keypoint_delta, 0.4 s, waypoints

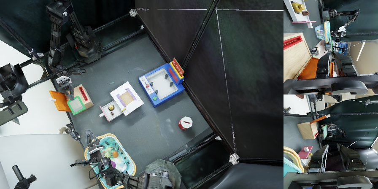R -260 963 111, -51 0 86, 1 -100 0, 29. L -372 998 288, 52 14 -84, 7 -99 -13, 5. Camera 1193, 0 95 30, 100 0 0

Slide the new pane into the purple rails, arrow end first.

R500500500500505500500496500 L526489461498486498500476494
